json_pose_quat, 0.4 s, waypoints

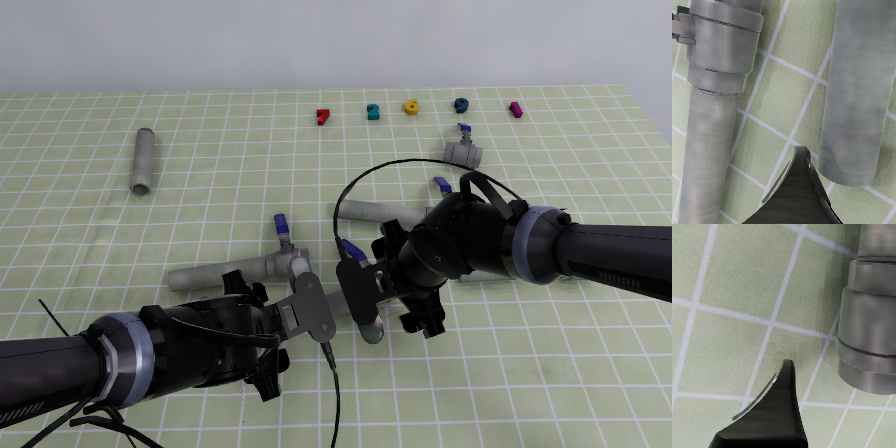R 321 -38 37, 31 13 -94, 89 32 33, 69. L 269 139 37, 47 3 -88, -83 -32 -45, 54. Camera 32 38 551, 62 0 -78, -2 -100 -2
{"right": {"position": [0.321, -0.038, 0.037], "rotation": [0.091, 0.568, 0.806, 0.143], "gripper": 0.069}, "left": {"position": [0.269, 0.139, 0.037], "rotation": [0.153, -0.790, 0.563, -0.189], "gripper": 0.054}}

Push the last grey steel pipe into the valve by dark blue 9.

{"right": {"position": [0.321, -0.041, 0.050], "rotation": [0.094, 0.574, 0.800, 0.149], "gripper": 0.070}, "left": {"position": [0.264, 0.142, 0.044], "rotation": [0.159, -0.788, 0.567, -0.182]}}
